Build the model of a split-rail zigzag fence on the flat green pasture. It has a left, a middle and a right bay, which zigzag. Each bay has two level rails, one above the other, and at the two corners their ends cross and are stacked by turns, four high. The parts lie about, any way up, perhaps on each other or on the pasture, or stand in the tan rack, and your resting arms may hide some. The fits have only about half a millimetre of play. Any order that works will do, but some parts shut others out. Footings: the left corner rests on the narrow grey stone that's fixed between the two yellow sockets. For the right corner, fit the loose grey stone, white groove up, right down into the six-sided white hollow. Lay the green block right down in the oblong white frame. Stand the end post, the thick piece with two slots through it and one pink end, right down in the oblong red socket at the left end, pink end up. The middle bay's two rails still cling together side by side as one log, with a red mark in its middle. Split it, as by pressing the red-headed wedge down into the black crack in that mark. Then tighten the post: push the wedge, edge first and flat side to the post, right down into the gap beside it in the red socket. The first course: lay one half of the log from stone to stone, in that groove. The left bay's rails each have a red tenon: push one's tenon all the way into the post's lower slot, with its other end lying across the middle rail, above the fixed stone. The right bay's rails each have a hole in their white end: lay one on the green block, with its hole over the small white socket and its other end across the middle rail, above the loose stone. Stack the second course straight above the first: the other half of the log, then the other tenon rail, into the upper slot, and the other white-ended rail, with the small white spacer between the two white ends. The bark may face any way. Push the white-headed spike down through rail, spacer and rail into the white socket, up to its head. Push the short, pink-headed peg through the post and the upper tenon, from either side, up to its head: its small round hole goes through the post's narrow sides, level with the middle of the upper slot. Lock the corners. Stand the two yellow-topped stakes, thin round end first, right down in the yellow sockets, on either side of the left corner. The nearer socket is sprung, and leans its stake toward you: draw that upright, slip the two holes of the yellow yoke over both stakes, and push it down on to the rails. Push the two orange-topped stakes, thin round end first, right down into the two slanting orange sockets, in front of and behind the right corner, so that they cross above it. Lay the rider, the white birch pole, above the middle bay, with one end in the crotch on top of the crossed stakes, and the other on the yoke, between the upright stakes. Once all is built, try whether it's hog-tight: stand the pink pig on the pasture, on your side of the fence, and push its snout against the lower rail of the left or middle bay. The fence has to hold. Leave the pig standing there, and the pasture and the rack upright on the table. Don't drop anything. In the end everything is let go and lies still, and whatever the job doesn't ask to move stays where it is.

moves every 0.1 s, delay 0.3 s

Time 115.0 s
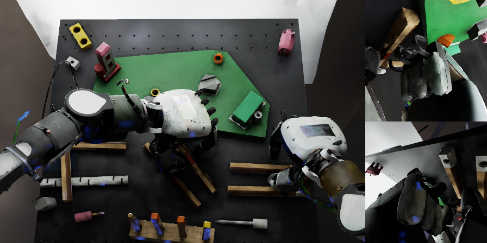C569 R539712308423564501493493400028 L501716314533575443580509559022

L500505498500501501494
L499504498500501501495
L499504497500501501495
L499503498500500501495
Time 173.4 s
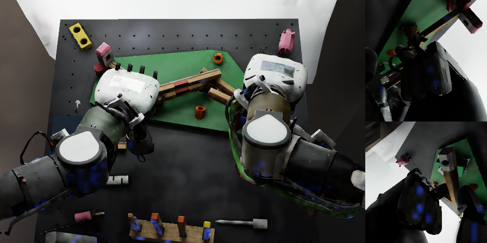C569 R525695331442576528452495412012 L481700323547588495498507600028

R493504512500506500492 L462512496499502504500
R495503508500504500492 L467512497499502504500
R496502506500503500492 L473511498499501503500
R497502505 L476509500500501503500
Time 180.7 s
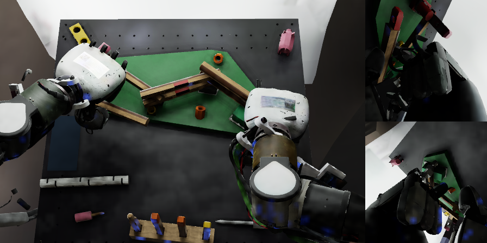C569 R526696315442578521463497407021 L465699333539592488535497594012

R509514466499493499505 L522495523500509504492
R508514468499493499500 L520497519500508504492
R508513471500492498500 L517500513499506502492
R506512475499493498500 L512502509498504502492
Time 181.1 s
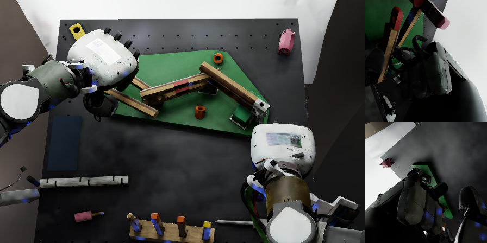C569 R529702300441579515473498404022 L471698339537591483546498589012

R505510479499495499500 L509501507498503501492
R503507487500497500500 L507501505
R502507490500496499500 L505502505499502501492
R501507492500496499500 L504503504499502502492
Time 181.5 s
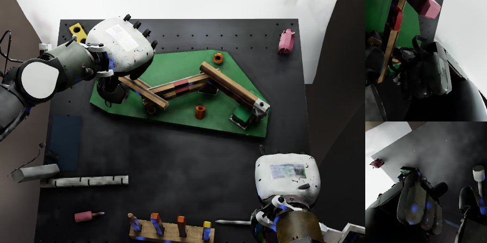C569 R531706291442581509481498402022 L475697343533592480551500586012

R500507492499496499500 L504502504499502502492
R500506493499496499500 L505502504
R500505494500497500500 L505502503499501501492
R500505494500497500500 L504502503498502502492
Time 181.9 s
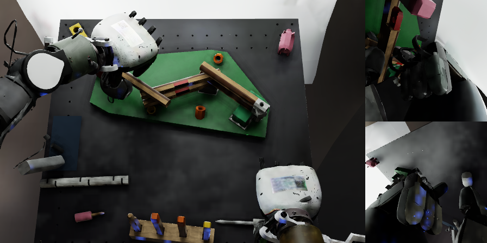C569 R532709287442581507486499401023 L476698345530593478554502584012

R501506493500497500500 L504502503
R500504495 L504501503
R500502497 L503501501
L502501500
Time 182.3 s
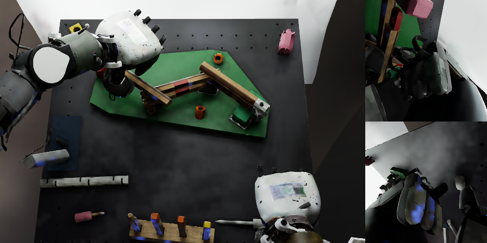C569 R532711284442582504491498400023 L477698347527593476556505583012

hold
hold
hold
hold
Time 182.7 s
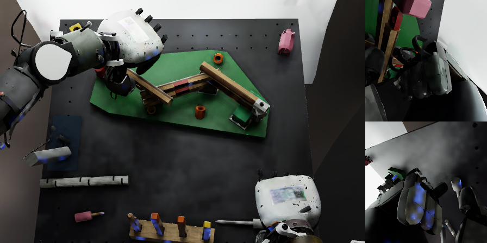C569 R533712283442582503492498400023 L478699347527593476556506583012

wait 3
L498501502
L495503503
L494503504
L494502504
L493502504
L494502504
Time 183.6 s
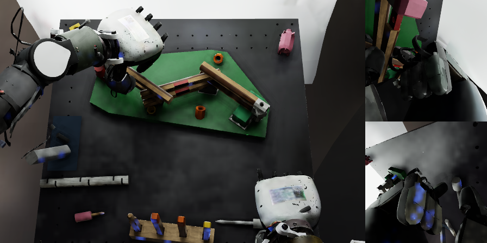C569 R533712283442581503492498400023 L477698348528593476556505583012

L496502503
L498502501
hold
hold
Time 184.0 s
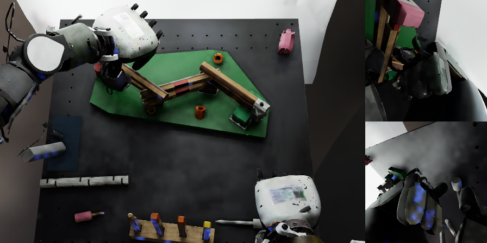C569 R533712283442581503492498400023 L476699349528593476556505583012

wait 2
L497500501
L495500503
L495500504
L494499505
L494499505500501500492
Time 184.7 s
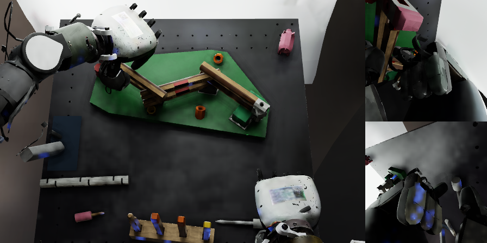C569 R533712283442581503492498400023 L475699350528593476556505583012

L495499504
L497499502
L498499501
hold
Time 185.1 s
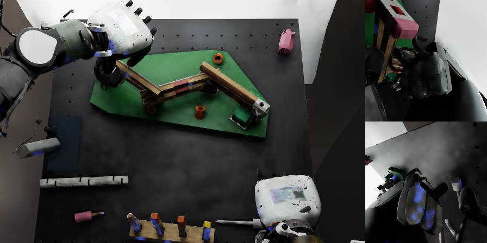C569 R533712283442581503492498400023 L473699351527593475557505582012

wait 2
R499504500 L499499501500500500507
R498508501
R499511501
R498513500
R499512501 L500501500502498501500
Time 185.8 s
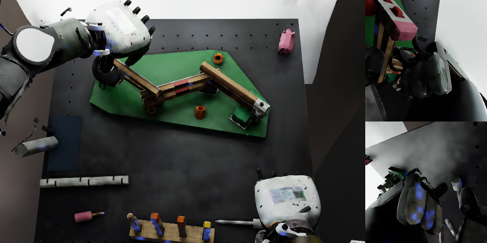C569 R532712283442581503492498400023 L472699352527593475557505582012

R499511500 L500502499503497502500
R500507501500500499495 L501502498502498502517
R500505501500500499495 L500501498500499501517
R500505502499500500493 L500500499500500500509
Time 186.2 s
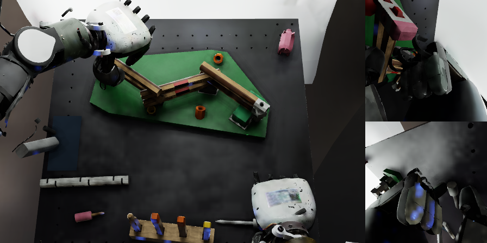C569 R531716283442581503492498400023 L473699352527593477556505583012

R500505502499500500493 L500500499500500500507
R500504502499500500493 L500500499500500500506
R501504503500500500493 L500500499500500500505
R501504504500500500494
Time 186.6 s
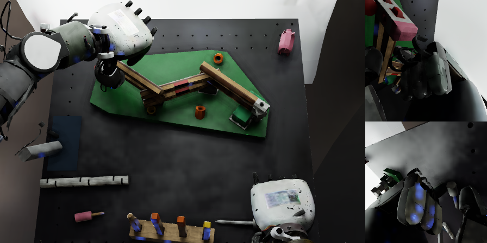C569 R531716283442582504492499400021 L473699352526594478555505584017

R502504504500501499495
R502504505501501499495
R502504506501501500495
R502504506500500500495
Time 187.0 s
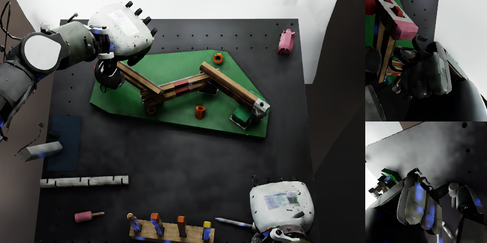C569 R531716282442581502493498400014 L473699352526594478555504584019

R502497505500500500507 L500495500
R502490505 L501490501
R503484505 L500482502
R503480504 L501474502
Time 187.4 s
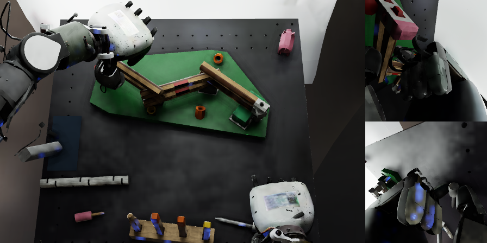C569 R531717282442581502493498400014 L473700351526594478555505584019

R502487503 L501481501
R502495502 L501491501
R502499501 L501497500
hold
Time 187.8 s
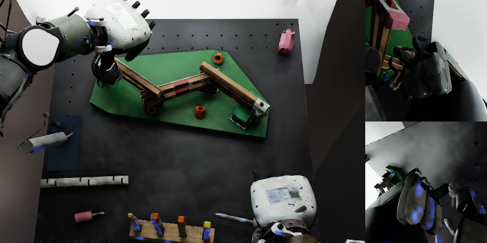C569 R531712283442581502493498400014 L472694352526594478554505584019

hold
hold
R501494504502497493490 L497498490503496495500
R500489507505493486491 L495497480506491491500
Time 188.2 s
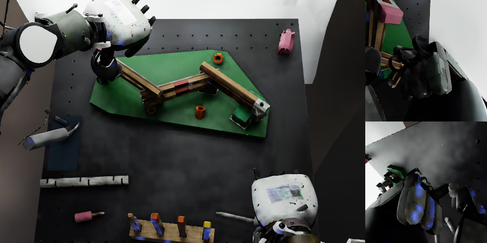C569 R531711283442581503493498400014 L473692352526594478554504584019

R496486510506492488491 L488501469505490492505
R492487509504492490491 L482505463503491495505
R494490507503494492491 L483505467501492497500
R495488511504493491491 L486504474502493499500
R497486515504491487491 L490503480503493500500
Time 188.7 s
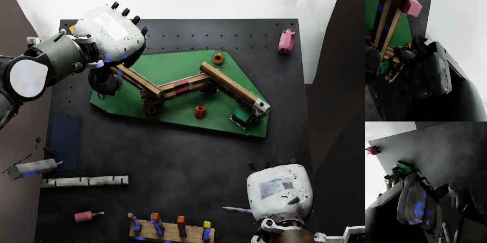C569 R533707287457590503501504400014 L472692344538592486546495589020

R496486517504492488491 L490506474500492500500
R495487517504494491491 L490509466497490499500
R496489515504495491491 L490510461495490498500
R497493510503497495491 L492507474497495500500
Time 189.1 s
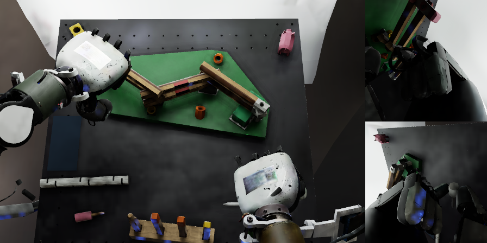C569 R533702291473596503514507401014 L467693335541591493538490592020

R497493510502496495491 L490507475498494501505
R499491513503495492491 L489509471498491501505
R498489517504495491491 L488511463497490502500
R497493511502496494491 L493508473497495501500
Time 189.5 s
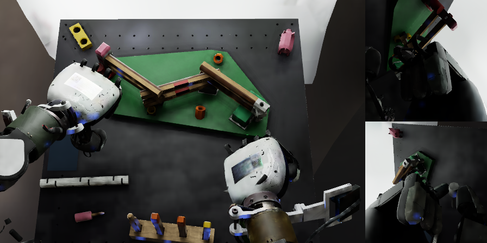C569 R533698296485599505522509403014 L464697323543590493528494596020

R496493511502496495491 L493508474497494502500
R498491514503495492491 L489510471497491503500
R498489517504494491491 L488513464496490503500
R497493511502496495491 L494509474497494502500
